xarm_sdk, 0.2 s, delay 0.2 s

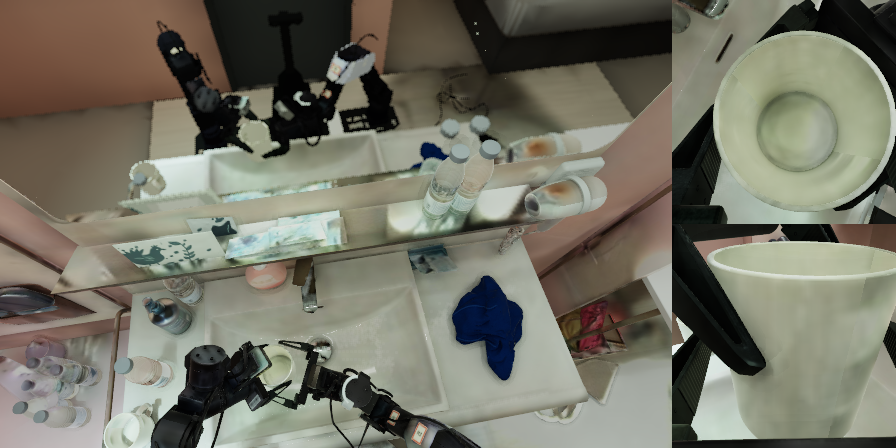R 321 139 235, 37 92 12, 93 -37 1, 101. L 321 138 260, 35 -67 -65, -88 -47 2, 80. Camera 207 24 1101, 45 -6 -89, -12 -99 0
right.set_servo_cartesian([320.9, 139.3, 235.0, 3.4, -83.4, -115.3])
right.set_gripper_position(847)
left.set_servo_cartesian([321.4, 137.9, 259.7, 178.3, -49.1, -60.5])
left.set_gripper_position(674)

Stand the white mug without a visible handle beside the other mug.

right.set_servo_cartesian([318.4, 132.5, 230.7, -0.7, -84.5, -111.2])
left.set_servo_cartesian([321.7, 140.1, 262.3, 179.8, -50.0, -61.4])
left.set_gripper_position(328)
